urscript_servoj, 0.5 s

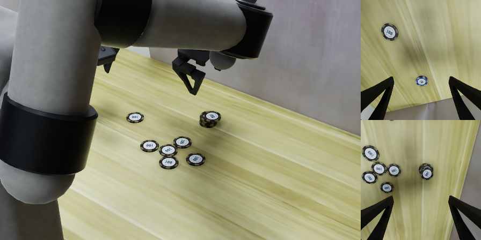R joints -65 8 -69 -74 -2 54 -58, 532 32 141, 16 6 -99, 99 0 16, 89. L joints -59 63 -69 -99 -13 7 -65, 430 273 113, 1 -1 -100, -94 34 -1, 88. Camera -343 -554 768, 66 49 -57, 60 -80 0
servoj([-1.1348, 0.1340, -1.2075, -1.2895, -0.0341, 0.9340, -1.0087]) # right
rq_move(4) # right
servoj([-1.0212, 1.1042, -1.2112, -1.7341, -0.2190, 0.1185, -1.1279]) # left
rq_move(5) # left

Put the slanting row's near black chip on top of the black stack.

servoj([-1.1358, 0.1354, -1.2078, -1.2809, -0.0281, 0.9344, -1.0238]) # right
rq_move(0) # right
rq_move(1) # left
